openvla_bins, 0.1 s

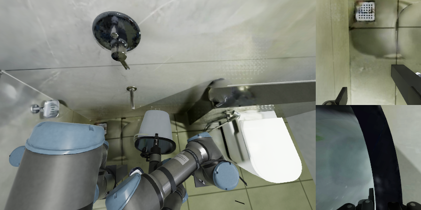R -10 233 999, 4 -65 76, 9 -76 -65, 15. L -520 295 774, -6 35 94, 99 -7 9, 87. Camera 1457, 6 -35 -94

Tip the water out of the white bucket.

128 132 131 132 128 127 0 128 128 128 128 128 128 255
